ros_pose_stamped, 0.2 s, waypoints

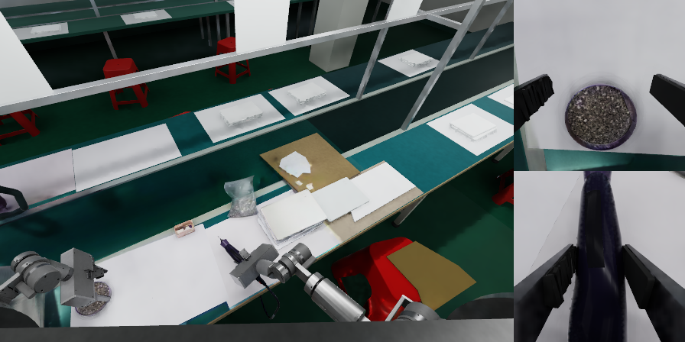R 436 32 56, 44 41 -80, 68 -73 0, 40. L 343 518 76, 10 -21 -97, -90 -44 0, 96. Base. Camera 60 -2 1017, 66 -3 -75, -2 -100 2
right_pose: {position: {x: 0.4356, y: 0.0323, z: 0.0563}, orientation: {x: -0.883, y: -0.344, z: -0.297, w: 0.118}}
right_gripper: {position: 0.0403}
left_pose: {position: {x: 0.3428, y: 0.5182, z: 0.0759}, orientation: {x: 0.843, y: -0.524, z: 0.099, w: 0.062}}
left_gripper: {position: 0.0959}
base: {forward: 0.0000, left: 0.0000, turn_left: 0.000}

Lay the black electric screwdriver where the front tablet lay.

right_pose: {position: {x: 0.3905, y: 0.0737, z: 0.0508}, orientation: {x: -0.845, y: -0.428, z: -0.284, w: 0.146}}
right_gripper: {position: 0.0000}
left_pose: {position: {x: 0.3427, y: 0.5182, z: 0.0758}, orientation: {x: 0.843, y: -0.524, z: 0.099, w: 0.062}}
left_gripper: {position: 0.0960}
base: {forward: 0.0000, left: 0.0000, turn_left: -0.001}
